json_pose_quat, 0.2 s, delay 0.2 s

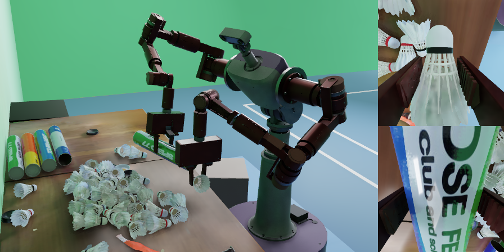R 597 -95 125, 17 6 -98, 98 4 17, 65. L 646 219 124, 4 -1 -100, -98 19 -4, 38. Base. Camera 1468 1352 845, -54 -77 -34, -82 57 0
{"right": {"position": [0.597, -0.095, 0.125], "rotation": [0.041, 0.689, 0.720, 0.079], "gripper": 0.065}, "left": {"position": [0.646, 0.219, 0.124], "rotation": [0.009, -0.637, 0.771, -0.017], "gripper": 0.038}, "base": [0.000, 0.000, 0.000]}

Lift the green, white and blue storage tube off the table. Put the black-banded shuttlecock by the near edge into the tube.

{"right": {"position": [0.610, -0.161, 0.176], "rotation": [-0.065, 0.798, 0.580, 0.151], "gripper": 0.059}, "left": {"position": [0.687, 0.155, 0.204], "rotation": [0.089, -0.534, 0.831, -0.128], "gripper": 0.035}, "base": [0.000, 0.000, 0.001]}
